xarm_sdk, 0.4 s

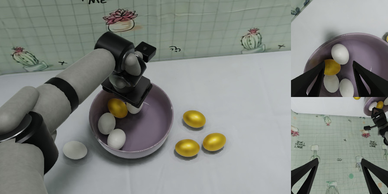R 279 -248 400, 80 3 -60, -1 100 3, 89. L 518 21 74, 18 -15 -97, -68 -73 -1, 58. Camera 23 81 848, 53 -10 -84, -19 -98 0
right.set_servo_cartesian([279.4, -248.4, 399.9, 177.3, 53.1, 178.7])
right.set_gripper_position(841)
left.set_servo_cartesian([517.6, 20.7, 74.5, -179.4, -13.6, -43.2])
left.set_gripper_position(548)

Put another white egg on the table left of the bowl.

right.set_gripper_position(840)
left.set_servo_cartesian([521.1, 12.5, 39.4, -180.1, -13.5, -43.7])
left.set_gripper_position(558)
